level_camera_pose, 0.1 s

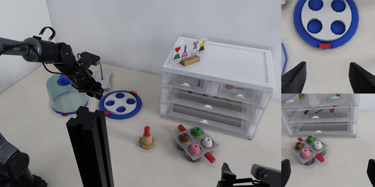R 242 472 301, 13 33 94, 97 14 -18, 98. L -165 512 648, 28 89 35, 79 -1 -61, 53. Camera 657, 0 62 78, 100 0 0
R561618325513533594597514482098 L459628412528589535579499439053

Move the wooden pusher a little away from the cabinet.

L474631402539588527559499419050
